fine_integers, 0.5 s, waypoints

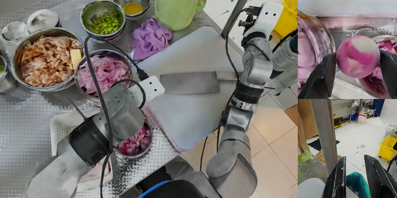R 287 -535 173, 64 -75 -16, -76 -65 1, 20. L 267 -74 128, 18 -23 -96, -98 1 -19, 49. Camera 103 -11 618, 30 -21 -93, -57 -82 0
28671,-53484,17312,18644,-8487,15859,2047,26656,-7396,12800,21458,-22095,4504,4879

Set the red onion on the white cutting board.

30319,-49429,17023,19597,-7726,16250,1978,25769,-14165,10303,20471,-22706,4450,4208
